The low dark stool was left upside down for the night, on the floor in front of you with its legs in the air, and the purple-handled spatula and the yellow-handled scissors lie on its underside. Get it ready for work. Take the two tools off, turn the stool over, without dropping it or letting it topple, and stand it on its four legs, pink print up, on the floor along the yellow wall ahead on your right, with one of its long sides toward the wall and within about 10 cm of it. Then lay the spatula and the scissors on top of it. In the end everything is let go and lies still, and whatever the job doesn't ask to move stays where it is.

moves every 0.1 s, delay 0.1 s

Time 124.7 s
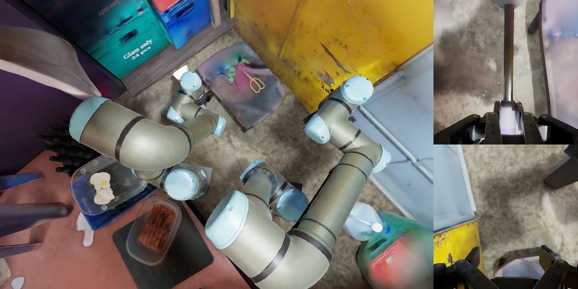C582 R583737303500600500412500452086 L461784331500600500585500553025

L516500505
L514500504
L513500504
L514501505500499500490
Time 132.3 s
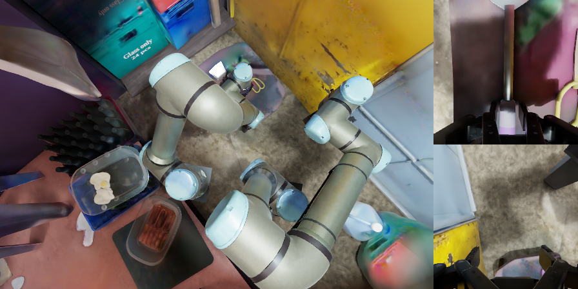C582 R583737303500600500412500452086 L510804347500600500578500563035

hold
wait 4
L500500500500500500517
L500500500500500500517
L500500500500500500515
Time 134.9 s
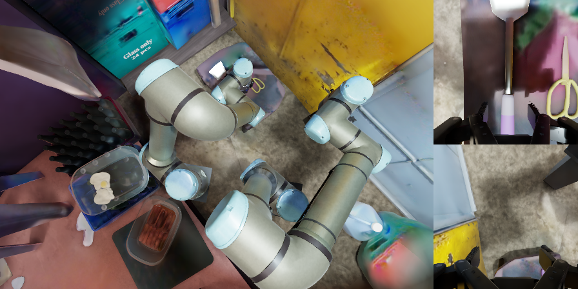C582 R583737303500600500412500452086 L509794347500600500578500563061

L499482501
L499482501
L499487501
L498488501500500500509
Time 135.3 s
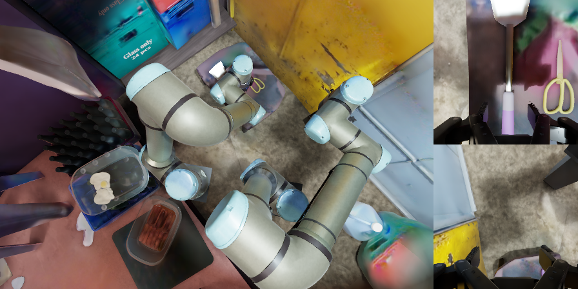C582 R583737303500600500412500452086 L509788347500600500578501563061

L496487501500500500509
L496483501500500499508
L496483501
L495484500
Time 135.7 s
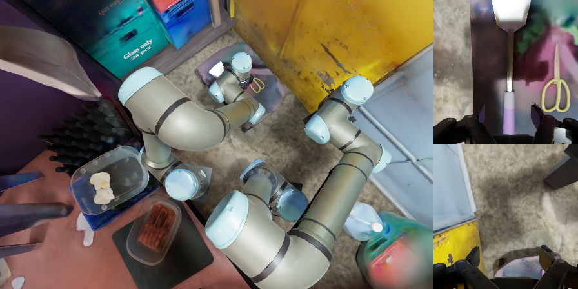C582 R583737303500600500412500452086 L507783347500600500578500563070

L495484500
L495483500
L497488500
L497488501500500500510
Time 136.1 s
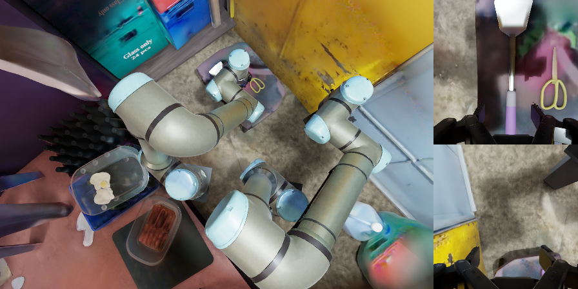C582 R583737303500600500412500452086 L505778347500600499578500563070

L496487501500500500510
L495483501501500500509
L495483500
L495484500
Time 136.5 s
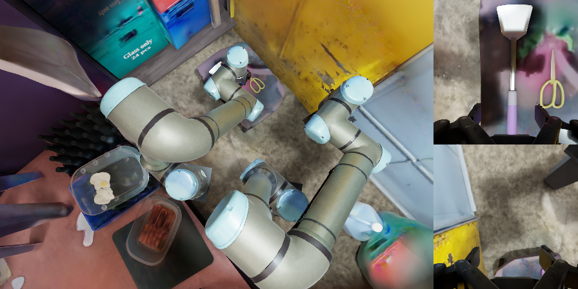C582 R583737303500600500412500452086 L504773347500600500578500563080

L494484500
L494483501
L496487501
L499493501
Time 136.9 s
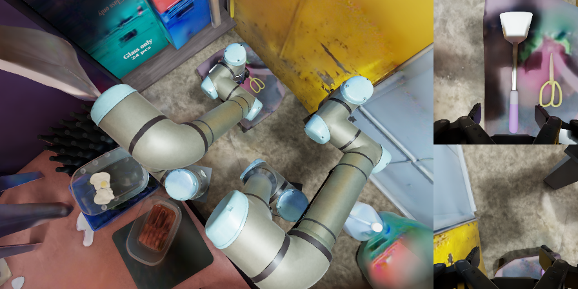C582 R583737303500600500412500452086 L502768347500600500578500563080

hold
hold
hold
hold
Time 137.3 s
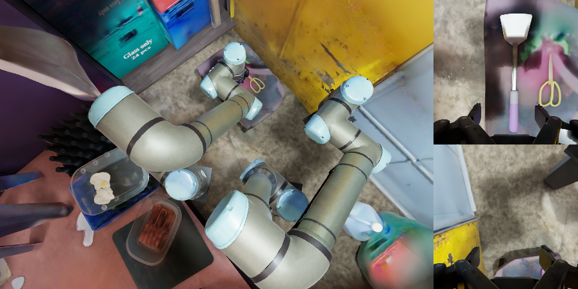C582 R583737303500600500412500452086 L502767347500600500578500563080

hold
hold
hold
hold
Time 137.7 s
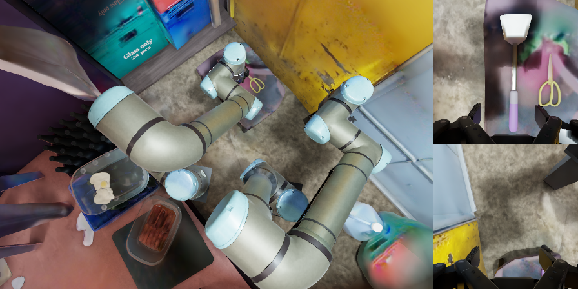C582 R583737303500600500412500452086 L502767347500600500578500563080

hold
hold
hold
hold
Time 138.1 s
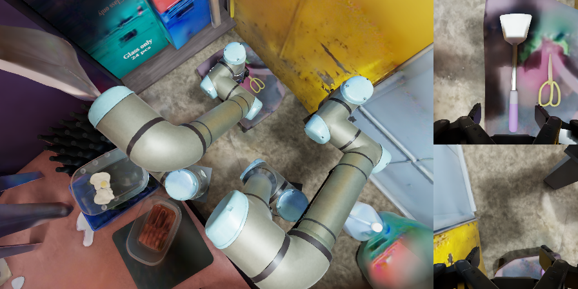C582 R583737303500600500412500452086 L502766347500600500578500563080

done
